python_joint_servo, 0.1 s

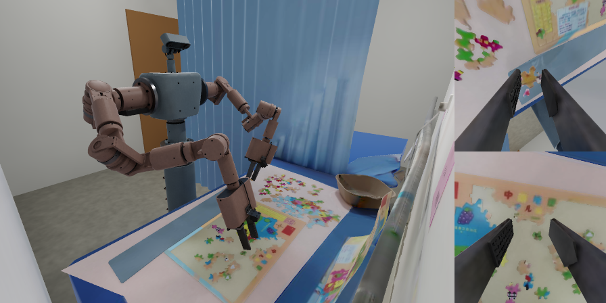R joints -31 69 47 -67 40 87 23, 630 -312 54, 34 2 -94, 5 -100 0, 50. L joints -141 -98 146 -70 -59 91 -36, 448 33 79, -18 -38 -91, -39 -82 42, 27. Camera 882 -820 557, -52 78 -34, 83 56 0
right.servo_j([-0.545, 1.204, 0.828, -1.161, 0.703, 1.523, 0.398])
right.gripper.move(0.050)
left.servo_j([-2.466, -1.714, 2.546, -1.214, -1.029, 1.587, -0.623])
left.gripper.move(0.027)

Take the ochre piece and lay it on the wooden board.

right.servo_j([-0.600, 1.184, 0.765, -1.313, 0.748, 1.384, 0.314])
left.gripper.move(0.024)
